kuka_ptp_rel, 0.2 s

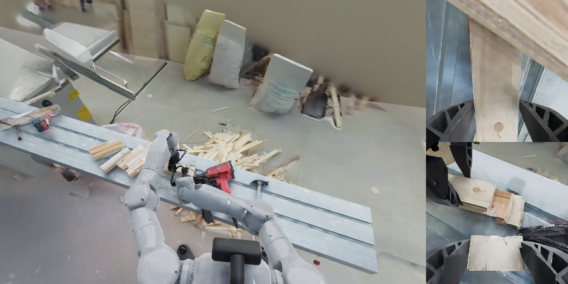R joints -27 -105 11 -68 108 24 -78, 472 226 57, 62 13 -78, 24 -97 2, 55. L joints 16 -58 -24 -42 -163 -7 89, 557 305 31, 1 -7 -100, 100 1 1, 46. Camera -70 65 1090, 62 4 -78, 10 -100 3

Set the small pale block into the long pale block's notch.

R: PTP_REL {A1 2.09, A2 4.48, A3 -0.14, A4 -3.75, A5 -0.10, A6 5.98, A7 6.33}
R: GRIP(39.3)
L: GRIP(34.4)
